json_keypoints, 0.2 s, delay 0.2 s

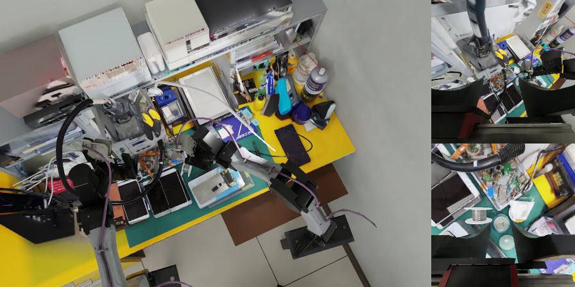R 381 32 27, 29 57 -77, 89 -46 0, 51. L 390 247 284, 78 -49 -39, -45 -87 19, 87. Camera 22 52 1463, 26 -7 -96, -27 -96 -1
{"right": {"points": [345.7, -36.2, 119.3, 349.3, 48.6, 27.3, 412.6, 16.1, 27.4]}, "left": {"points": [295.7, 305.1, 330.5, 365.9, 200.0, 294.5, 413.8, 293.5, 274.0]}}

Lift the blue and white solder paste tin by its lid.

{"right": {"points": [346.6, -34.6, 119.6, 349.9, 50.8, 28.2, 413.2, 18.8, 28.1]}, "left": {"points": [295.7, 305.1, 331.2, 366.1, 200.0, 295.4, 414.0, 293.5, 275.1]}}
